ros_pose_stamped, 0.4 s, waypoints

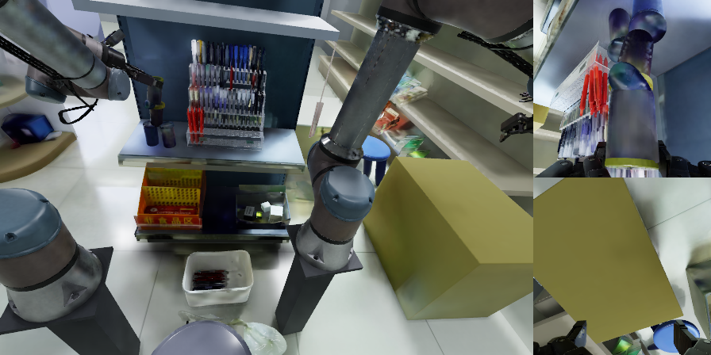R 97 -925 252, 36 -31 -88, 61 79 -3, 87. L 549 130 235, 40 -75 -53, 87 50 -4, 53. Camera -339 5 566, 73 -25 -64, -23 -97 12
right_pose: {position: {x: 0.0973, y: -0.9253, z: 0.2525}, orientation: {x: 0.312, y: 0.918, z: -0.092, w: 0.228}}
right_gripper: {position: 0.0873}
left_pose: {position: {x: 0.5492, y: 0.1300, z: 0.2355}, orientation: {x: 0.428, y: 0.762, z: -0.260, w: 0.411}}
left_gripper: {position: 0.0534}

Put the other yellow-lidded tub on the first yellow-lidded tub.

right_pose: {position: {x: 0.0974, y: -0.9254, z: 0.2525}, orientation: {x: 0.312, y: 0.918, z: -0.092, w: 0.228}}
right_gripper: {position: 0.0874}
left_pose: {position: {x: 0.5493, y: 0.1301, z: 0.2338}, orientation: {x: 0.428, y: 0.761, z: -0.260, w: 0.411}}
left_gripper: {position: 0.0726}
